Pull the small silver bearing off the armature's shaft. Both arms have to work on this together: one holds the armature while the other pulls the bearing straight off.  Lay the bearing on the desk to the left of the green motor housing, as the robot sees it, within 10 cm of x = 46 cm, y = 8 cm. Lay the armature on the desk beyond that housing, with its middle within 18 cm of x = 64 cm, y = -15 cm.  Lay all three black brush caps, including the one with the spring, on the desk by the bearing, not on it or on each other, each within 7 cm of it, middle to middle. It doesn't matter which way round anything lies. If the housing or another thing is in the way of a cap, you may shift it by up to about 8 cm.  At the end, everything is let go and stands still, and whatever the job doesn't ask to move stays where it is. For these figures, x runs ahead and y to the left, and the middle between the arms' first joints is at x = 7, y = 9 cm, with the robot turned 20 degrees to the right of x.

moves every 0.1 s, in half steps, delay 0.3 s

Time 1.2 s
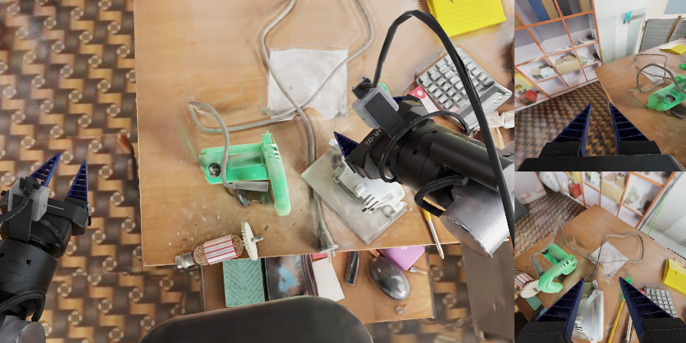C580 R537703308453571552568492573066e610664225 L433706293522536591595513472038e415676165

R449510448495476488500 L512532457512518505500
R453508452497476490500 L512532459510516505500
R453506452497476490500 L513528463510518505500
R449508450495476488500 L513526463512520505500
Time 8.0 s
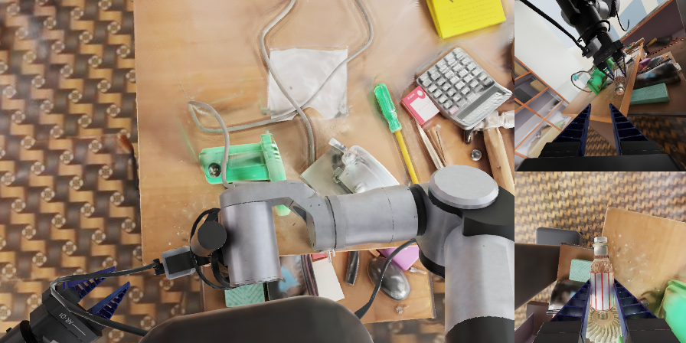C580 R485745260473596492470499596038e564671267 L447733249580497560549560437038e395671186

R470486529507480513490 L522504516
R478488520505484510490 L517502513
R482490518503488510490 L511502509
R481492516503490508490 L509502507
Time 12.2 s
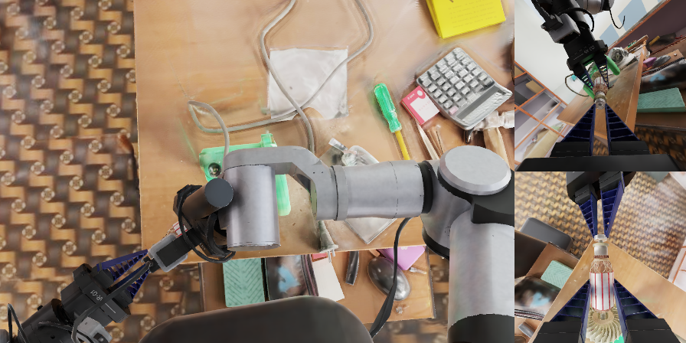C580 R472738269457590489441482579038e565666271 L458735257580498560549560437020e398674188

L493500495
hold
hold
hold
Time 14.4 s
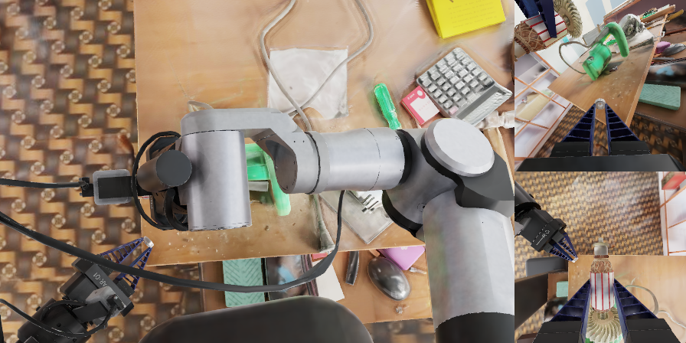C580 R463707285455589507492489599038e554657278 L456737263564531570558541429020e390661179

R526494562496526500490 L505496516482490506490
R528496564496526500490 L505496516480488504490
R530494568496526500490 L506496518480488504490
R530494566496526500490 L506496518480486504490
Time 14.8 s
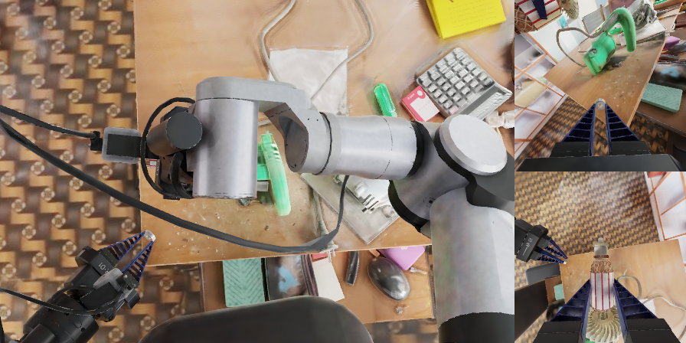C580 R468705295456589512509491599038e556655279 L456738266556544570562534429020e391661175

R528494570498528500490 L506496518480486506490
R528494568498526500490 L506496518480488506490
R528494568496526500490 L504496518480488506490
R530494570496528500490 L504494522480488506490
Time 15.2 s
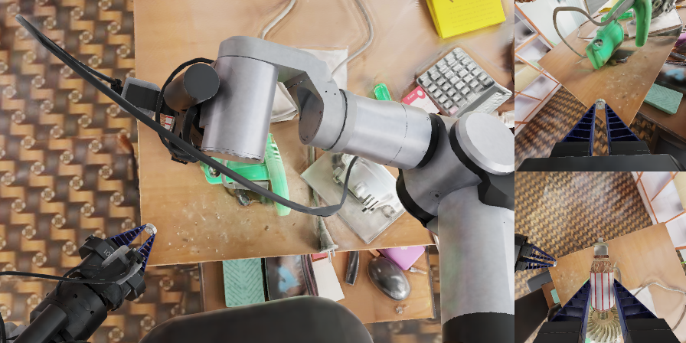C580 R473704307459590516525494597038e558654280 L457738268549555568567527430020e394664172

R530494568498528502490 L506494522482488504490
R528502568498528502490 L506494522482488506490
R528512568496528500490 L506496520478488506490
R525514560496526500490 L508494521482488506490
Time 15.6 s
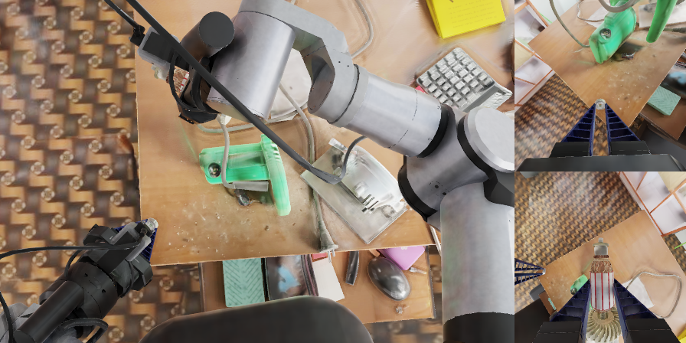C580 R480703322463590522545497589038e559651281 L457739271539569561573518434020e401671174

R518530549498524500490 L506494522482488506490
R516548545498524500490 L508498519480488506490
R516556539498522500490 L508496519480490506490
R514564527498520500490 L508498517480490506490
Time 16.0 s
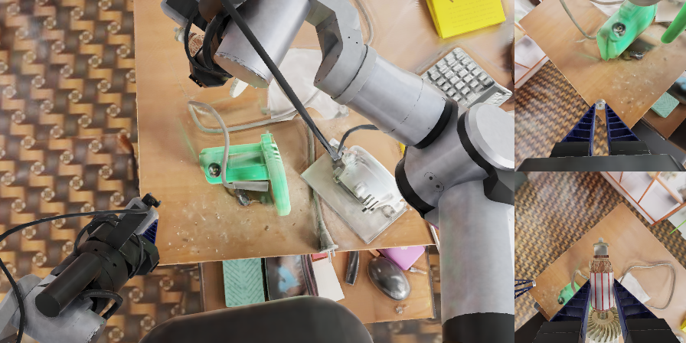C580 R486705335467590527561498579038e558650281 L457739275529580553578512439020e406679182

R508570517498516500490 L508498517480490504490
R507574511498514498490 L508500517480490504490
R507574511500514498490 L506502520480488506490
R505576510500514498490 L506502520478488506490
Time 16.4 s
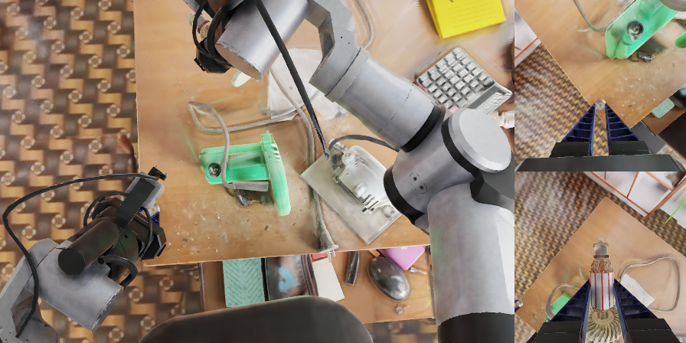C580 R488716342471590532572499569038e554653280 L458739278521588542583506445020e411685195

R505574508498514500490 L507502515478490506490
R505566508498510500490 L507510515481492508490
R507556505500508498490 L507516513483494508490e510490561
R504544504500506498490 L507518509484494505490e501484554
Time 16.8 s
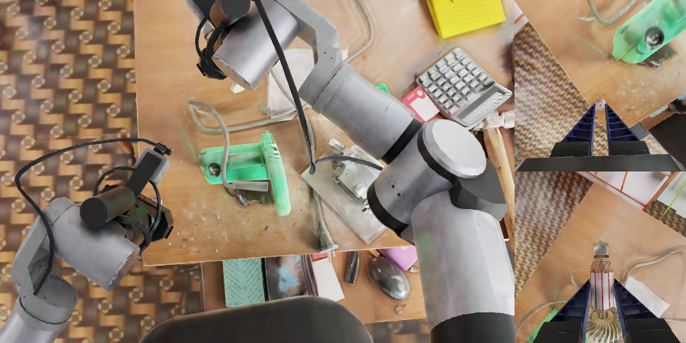C580 R489731345474590534579499561038e550657278 L458740281514595529588502452020e416687208

R502528502 L503510508490498505490
R502524500 L504514504492500503490
R498520500 L508518501494500503490
R498520498 L506518501494502503490e496490524
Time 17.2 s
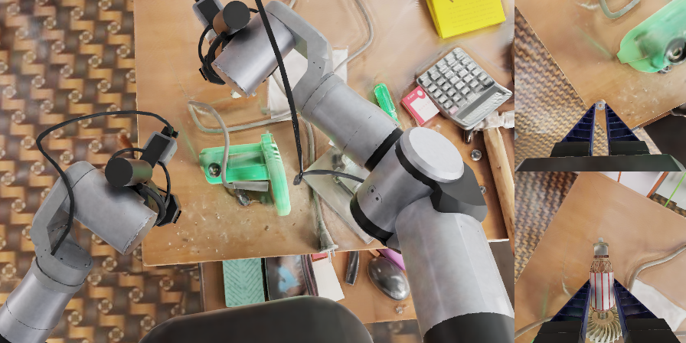C580 R490741346476591535582500557038e545660276 L459743283509598518590500457020e419685219

R500518500 L506514503494502503490e492486525
R500510500 L500508504
R500508500 L506508501
R498510500 L506510501496500500490
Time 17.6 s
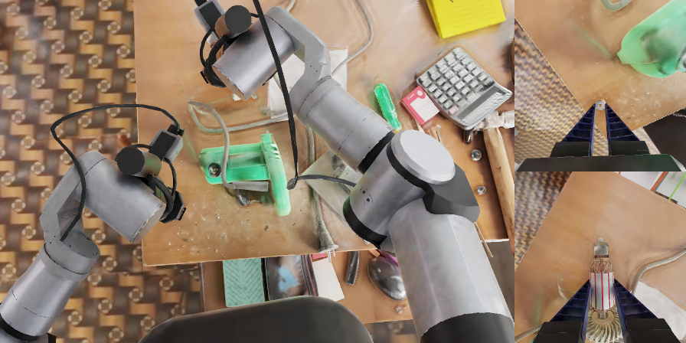C580 R490745346476591535582500557038e543660275 L460747284507599514590500457020e419684223

R498512500 L506510501e496488520
R498514498 L506510501496502502490e492486521
R500512498 L500506502
R502510496500500498522 L502502500498500500520
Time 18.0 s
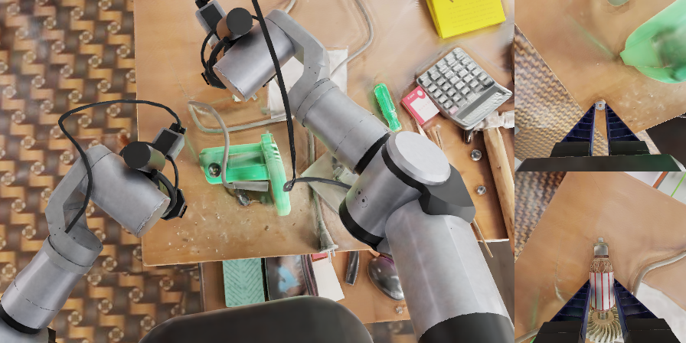C580 R490747346476591535582499557038e542660275 L461749284506599512591499458020e419683225

R502506496500500498522 L502502498500500500520
R502506496500500500519 L502500498500500500517
R502506496 L504500498
R506506495
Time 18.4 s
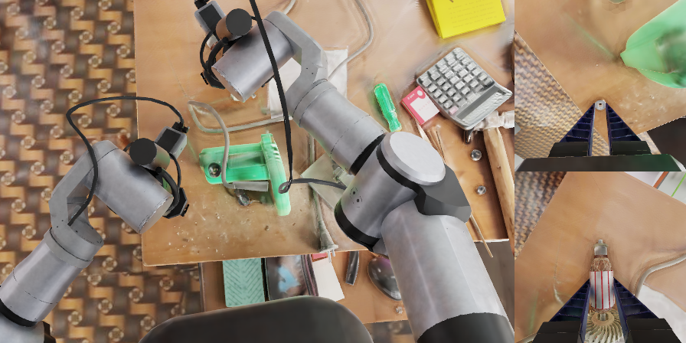C580 R489748347476590536582499557048e541660275 L461750284505599510590500457029e419682228

R508506497
R508508497e500494504
R508508497e498494504
R508504501
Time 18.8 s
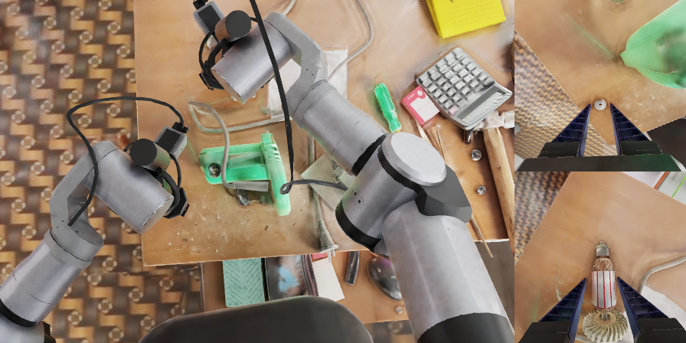C580 R489748347475590536582500557058e541661275 L461750284505599510590500457039e419682228

R506504499
R506504499
R506504497
R504504498
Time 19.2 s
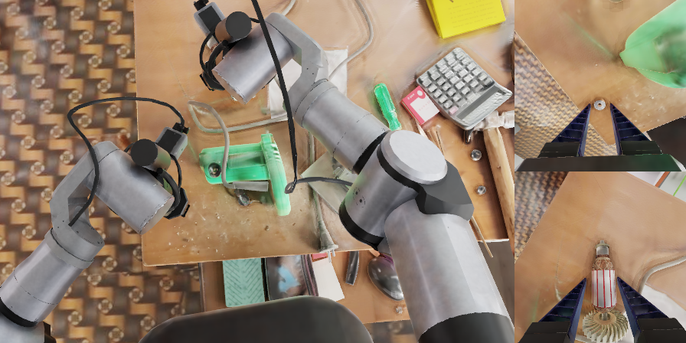C580 R489748346476590536582500557059e541660275 L461750284505599510590500457039e419682228

hold
R504504498
R502504498
R502504498
R502504498
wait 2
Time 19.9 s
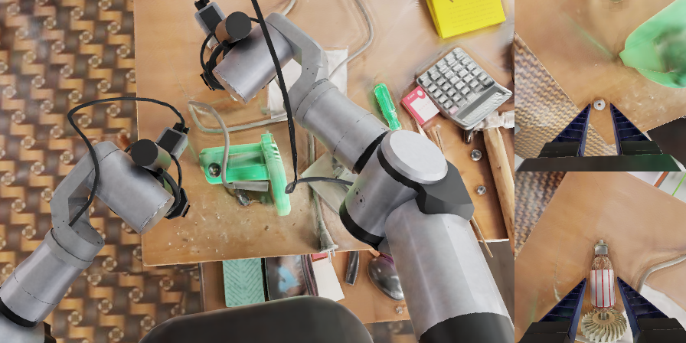C580 R489748346476590536582499557058e542660275 L461750284505599510590500457039e419682228

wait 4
R500488500 L500482500
R502478500 L502464500
R504452504 L522468504515500493516
R504434504 L542482502529498487516e477506464
R501446506 L533494491519500490509e479502472
R510446501500504500500 L534496493517502492500
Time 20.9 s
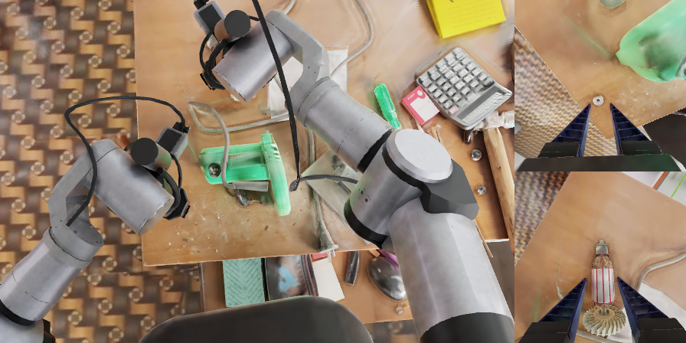C580 R490745346476591535582500557059e544659276 L462746284506599512590500457043e418682228

R528440493498512500500 L538498499525498490500
R528442495500510502500 L539502490521500490500
R541468486500516502473 L537502491521500490500
R560484478498526500473 L542500494525498488500
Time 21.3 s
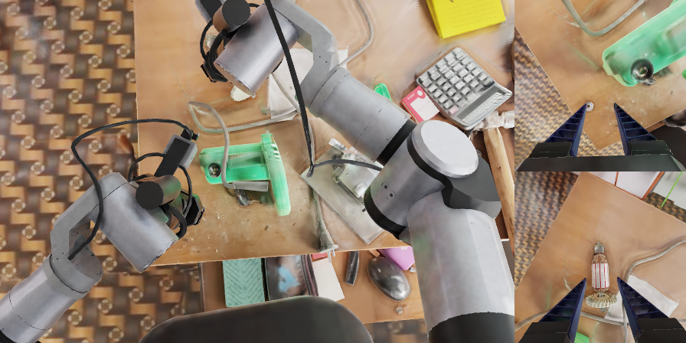C580 R492734345478591535584500554059e550657278 L470744284513595529591501458055e415683221

R560492478498522500483 L539502486519498488500
R556494479498522502500 L539502488521498490500
R564498476496526500500 L544500494525498490500
R558500479498524500500 L541502486519500490500
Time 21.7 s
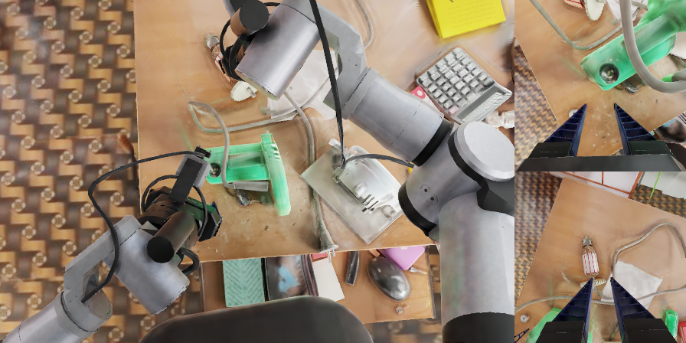C580 R502728342482591537591501542033e561658277 L478744283519587545591501460055e416686211

R558498481498524502500 L537502491519500490500
R566500476498526500500 L539500492523500488500
R560498478498524500500 L535506489519500490500
R556498477498522502500 L523506490512498495500
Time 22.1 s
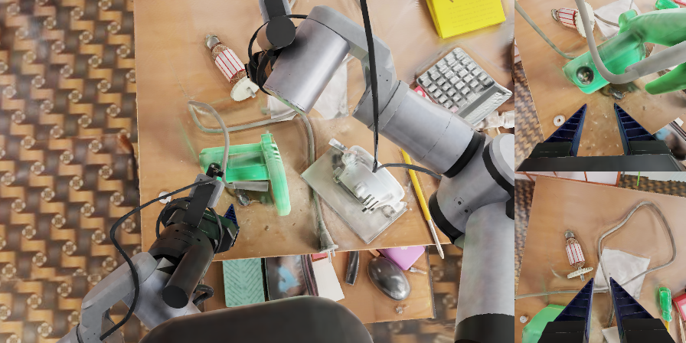C580 R513728337488592538597502525032e571659274 L486743283524576560592501461055e418689201

R566498478498526500500 L515504493508498495500
R562500478498524500500 L512504495506500497500
R558498479498524500500 L506506497
R566498476498528500500
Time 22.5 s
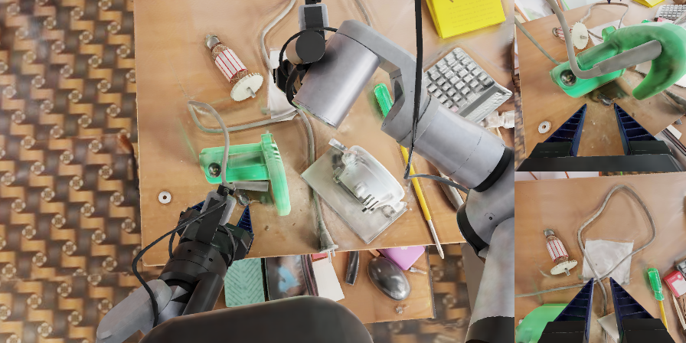C580 R526728332494593537600504507032e580661270 L492742282528566569592500462055e421690193

R560498478498524500500
R560500477498524500500
R564500474498528502500
R560500477498524500500
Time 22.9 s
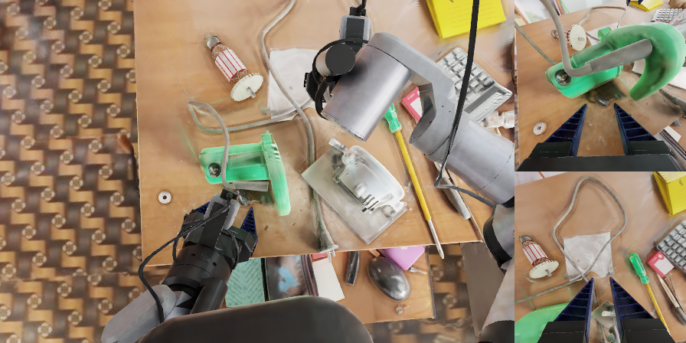C580 R539729327501593536599504488032e588661265 L494743281529565570592500462055e423690192

R558500475496524500500
R562500470496526500500
R560500473498524500500
R556500471498524500500
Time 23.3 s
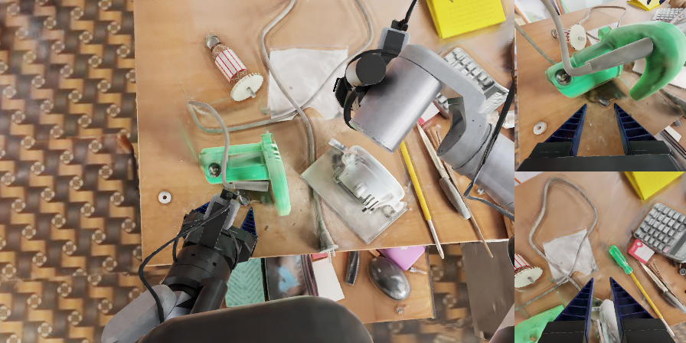C580 R550729322506594533595504470032e595660259 L494743281529565570592500462055e423690192

R561500466498528500500
R557500469498524500500
R555502469498524500500
R559502467498526500500
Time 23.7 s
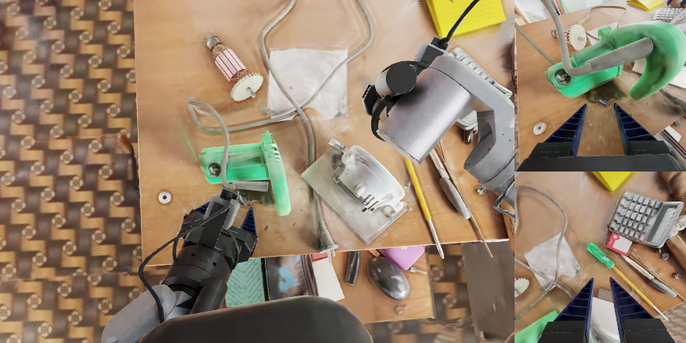C580 R562730315511595530588504453032e601659253 L494743281529565570592500462055e423690192

R553502467498524500500
R553502467498524500500
R557502463498526502500
R555502465498524500500
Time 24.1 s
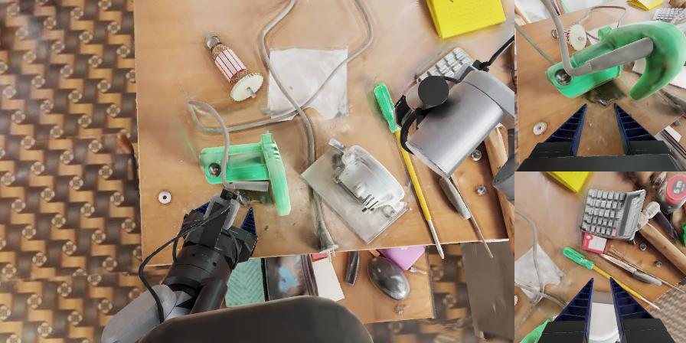C580 R574731308516595525578503438032e607657246 L494743281529565570592500462055e423690192

R553502465498524500500
R557502463498528500500
R553502467498524500500
R551504467498524500500
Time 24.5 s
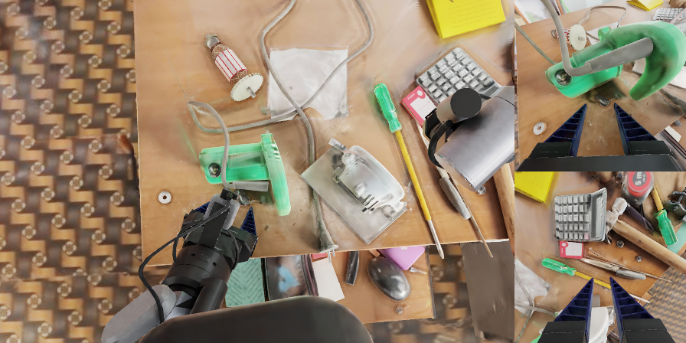C580 R584732301519596520566503424032e612654239 L494743281529565570592500462055e423690192

R553504465498526500500
R551504467496524500500
R531502483498514500500
R519512490500512498500
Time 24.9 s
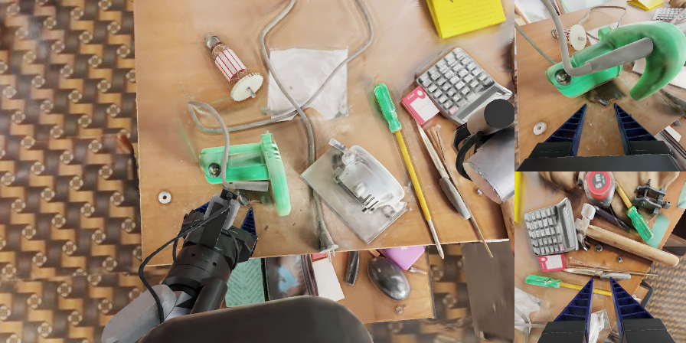C580 R594733293522597514550502414032e616651232 L494743281529565570592500462055e423690192

R517520490500514500500
R515524489498514500500
R513518493498512500500
R510514495500508500500
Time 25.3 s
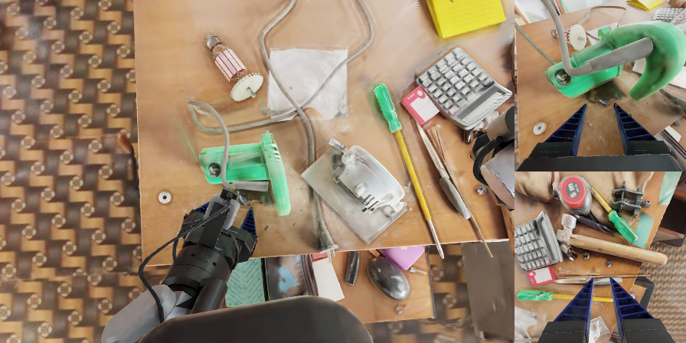C580 R600735289523597510540500408032e617650228 L494743281529565570592500462055e423690192

R506510497500506500500
R504510498500506500500
R504510498
R502510500500504500500
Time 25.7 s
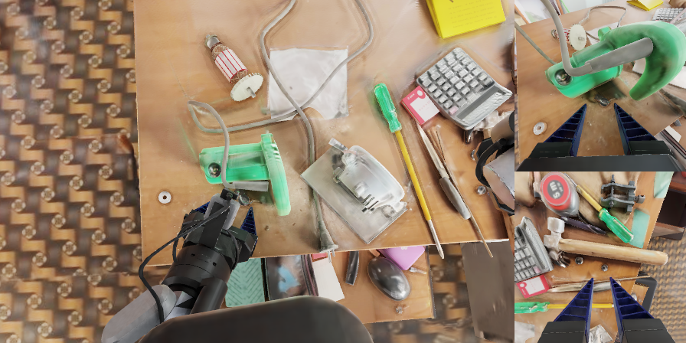C580 R603739287523597508533500406032e616652227 L494743281529565570592500462055e423690192

R504512498498506500500
R502508500
hold
hold
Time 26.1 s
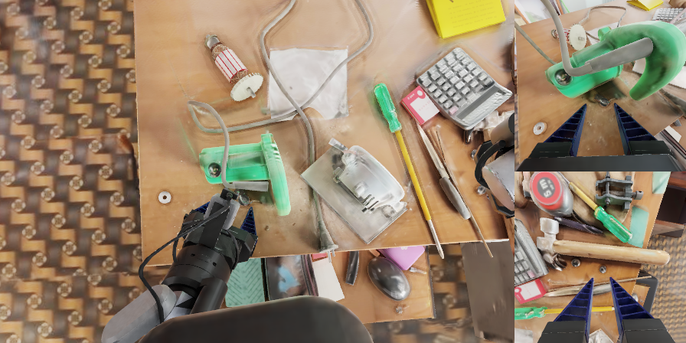C580 R603741287523597507530499405032e616653226 L494743281529565570592500462055e423690192

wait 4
R502512500 L502510502
R504522500 L505520506
R504534498 L505526508
R506538497 L505526512
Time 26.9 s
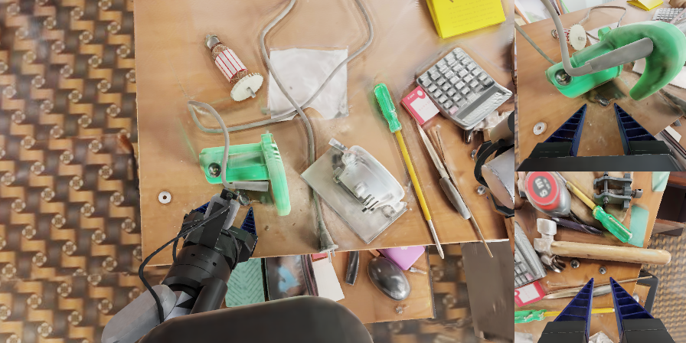C580 R604742287524597506529499404032e615655227 L494743281529565570592501462055e423690192

R502532496 L503522510
R500522500 L501516510
R500512502500500500468 L501508506500500498460
R500504500500500500468 L500500504500500498460
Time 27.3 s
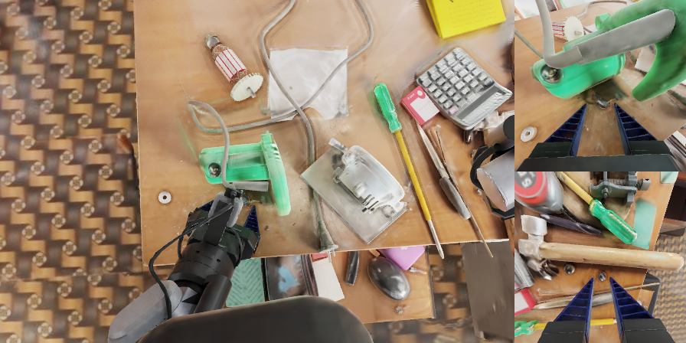C580 R605749286524597506529499404032e614657226 L495748283529565570592500461055e424691193

R500500502502500500482 L498500502500500500460
R498500502502500500486 L498500502500498500477
R498500500500500500486 L498500500500498500482
R498500500500500500486 L498500500500500500482
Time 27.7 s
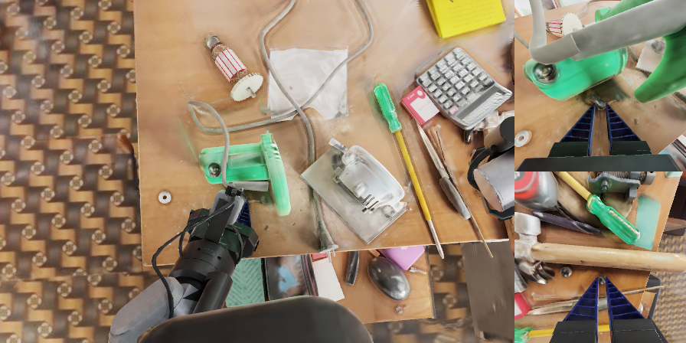C580 R605751286524597506529499404015e613659226 L495750284530565570592500461020e425691194

L498500498500500500482
R500490498 L498494496
R500480500 L500488496
R502458502 L497480490
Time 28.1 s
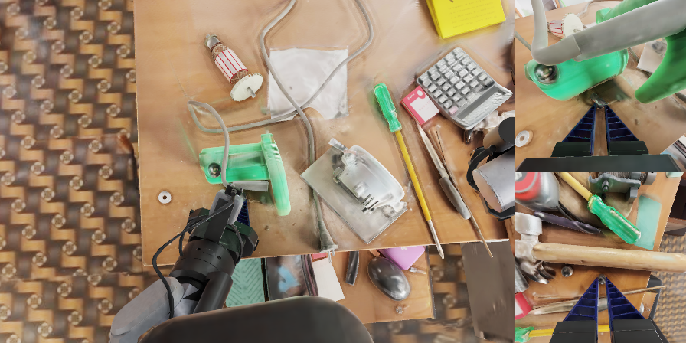C580 R605751286524597506528499404015e613658226 L495750284529565570592500462018e425691194

R502442500 L495472484
R502450502 L497476486
R502468502 L499482490
R502484500 L499492494
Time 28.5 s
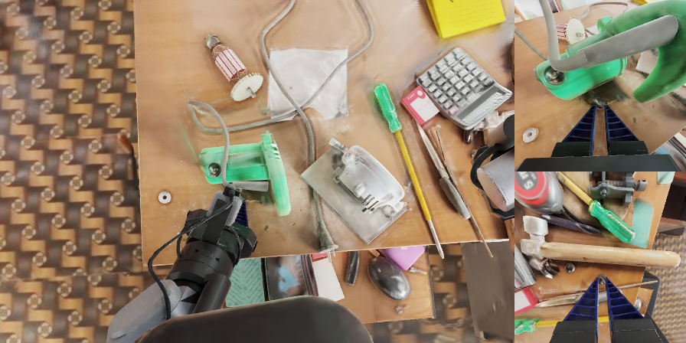C580 R604747286524597506528499404015e614657226 L495747283529565571592500462018e424691193

R502494500 L502498496
hold
hold
R492492501500496500490 L492500497
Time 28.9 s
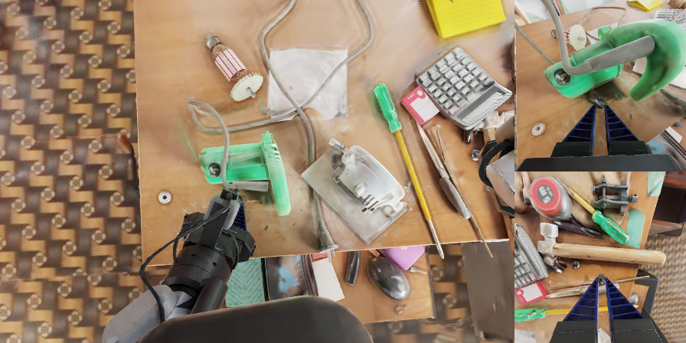C580 R604740286524597506528499404015e616653226 L494744282529564571592500462018e423690192

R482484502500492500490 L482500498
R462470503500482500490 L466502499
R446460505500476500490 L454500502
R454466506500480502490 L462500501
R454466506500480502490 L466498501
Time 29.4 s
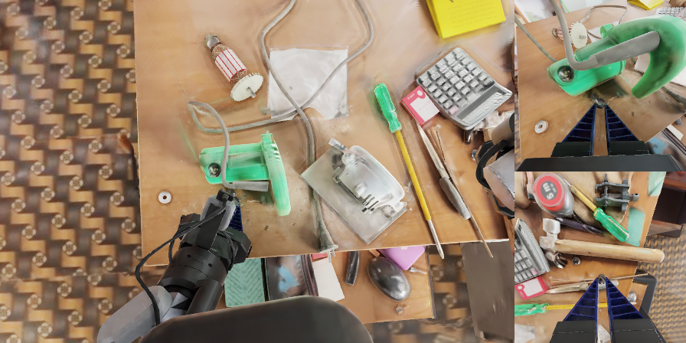C580 R603738286524597507531499405015e616653226 L492744281529565570592500461018e421689191

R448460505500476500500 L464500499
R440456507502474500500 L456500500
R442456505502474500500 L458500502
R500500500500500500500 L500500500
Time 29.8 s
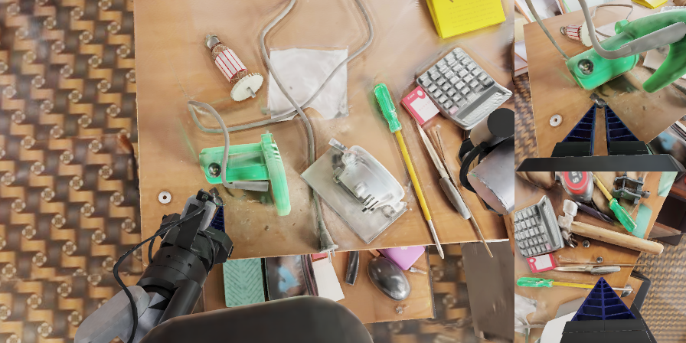C580 R592730287522597510546499411000e616651230 L484744281529565570592500461018e414686190

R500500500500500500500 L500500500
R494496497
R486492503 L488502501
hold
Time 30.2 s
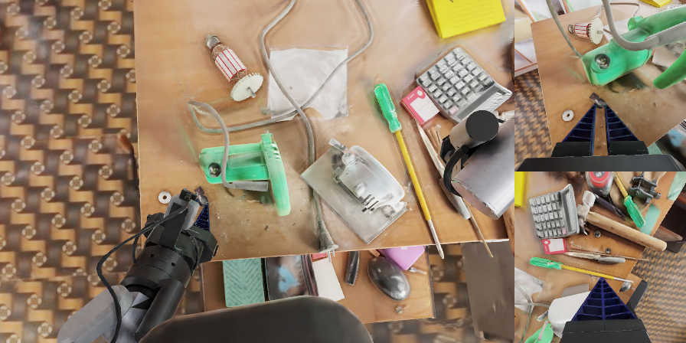C580 R585725288520597513555500416000e616650233 L478744281529565571592501462018e410684190

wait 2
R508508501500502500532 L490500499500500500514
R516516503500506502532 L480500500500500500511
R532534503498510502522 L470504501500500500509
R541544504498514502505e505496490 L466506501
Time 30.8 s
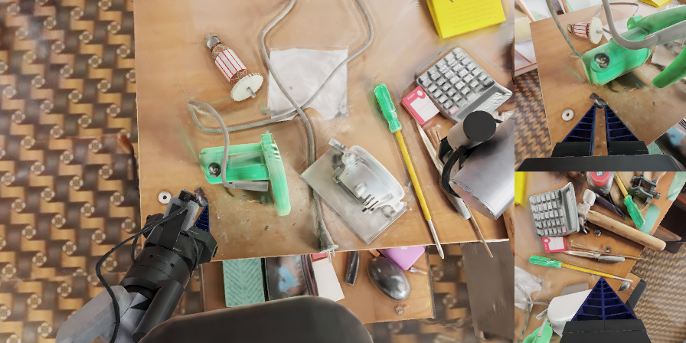C580 R585725287521597513555499417004e616650233 L478744281529565570592500461019e409683189

R528530501498510502500e503494494 L476506500
R526526500498508502500 L490504499
R524528502498508502500
R524528500498510502500
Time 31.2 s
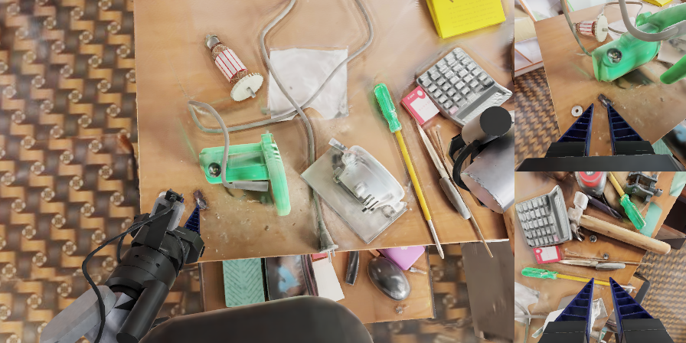C580 R590731288520597511550500413031e616651231 L473745281529565570592501461028e406681189

R518524502498508502500
R512514501
R506512501
R502514502500502502500
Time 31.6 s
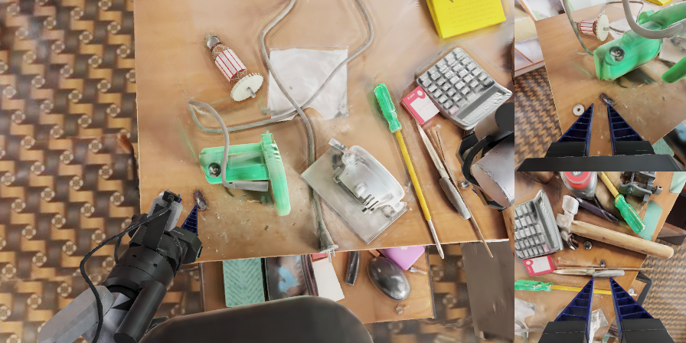C580 R595736289519598509545499410031e616651230 L472745281529565570592500461028e405681189

R502516500
R504514500500504500500
R504512500
R502512502500504502500
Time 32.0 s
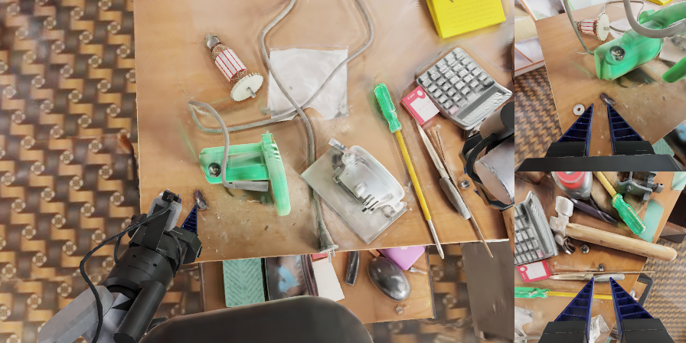C580 R596738289518598508543499410031e616652230 L472745281529565570592500461028e405681189

R502512504
R500506502
hold
hold
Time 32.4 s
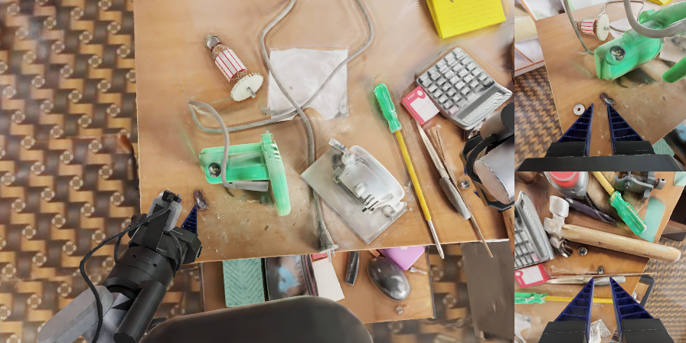C580 R597741289518598507541499409031e615654229 L472745281529565570592500461028e405681189

hold
R498508502 L508500497500500500513
R498514502 L515500493500500500513
R500524500 L525502488500500500508
R502532500 L529504487
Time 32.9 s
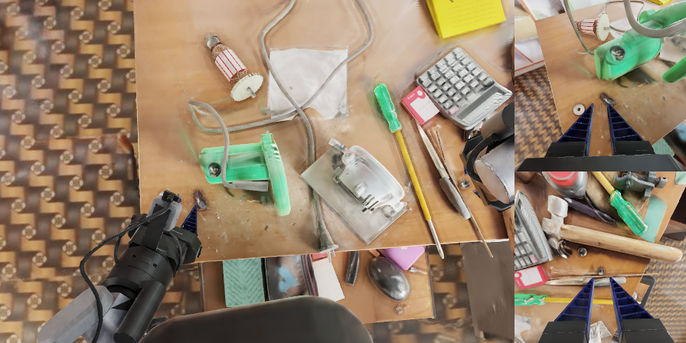C580 R597742289518598507540499408031e615654229 L472745281529565570592500461031e406681188

R502532498 L522512496
R500526498 L509520505
R500520500 L505520508
R500518500 L505516510
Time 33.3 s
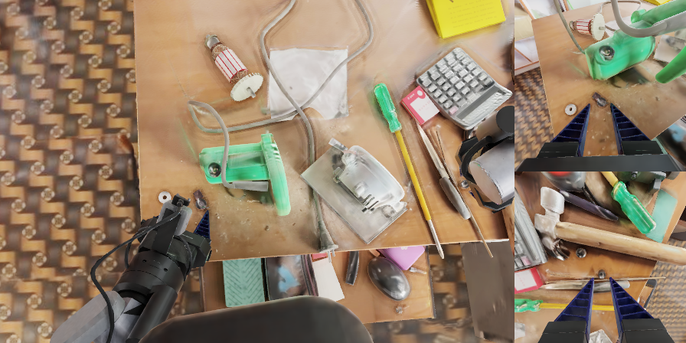C580 R597747289518598507540499408031e613657229 L476746279529565571592500462041e409683187

R500510500500500500469 L505508506500500500460
R500502500500500500469 L502500504500500500460
R502500502500500500482 L504498502500500500473
R502500502500500500486 L504498502500502500482
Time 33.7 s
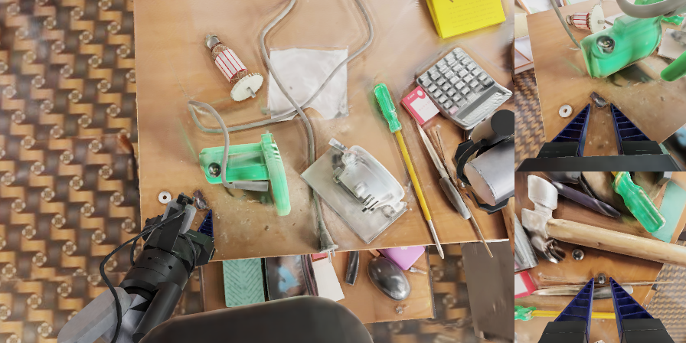C580 R597751289518598507540499408024e612659229 L477750280529565570592500462034e411684188

R500500502500500500486 L504498502500502500482
R500500500500500500486 L502498502502500500482
R500490500 L502494500
R500480500 L500492500
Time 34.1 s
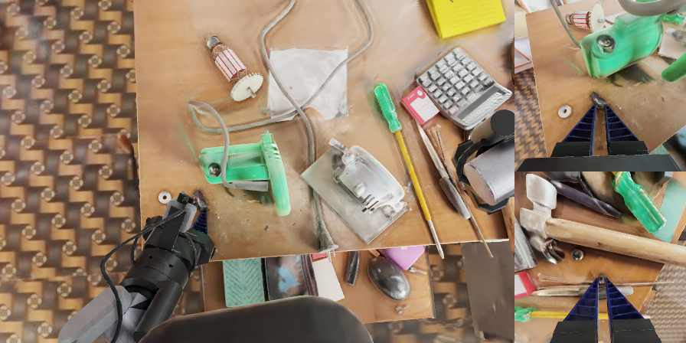C580 R597751289518598507540499408014e612659230 L477750280529565570592500462018e411684188

R504470500 L498488502
R504468500 L498490502
R504472500 L498490502
R502478500 L498490502
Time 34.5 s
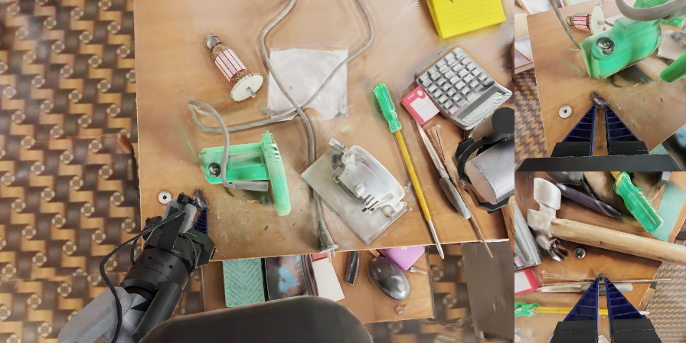C580 R597748289518598507540499409014e613658230 L477749280529565570592500462018e411684188

R502482498 L498490502
R502486500 L500492502
R504488500 L500494502
R504488500 L500494502
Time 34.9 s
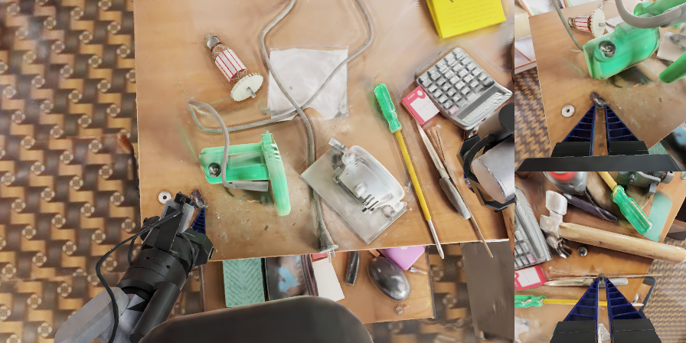C580 R597743289518598507540499409014e614655230 L476748280529565570593500462018e410683188

R504488500 L500494502
R502488500 L500494502
R502492498 L500494502
R504496500 L500496502
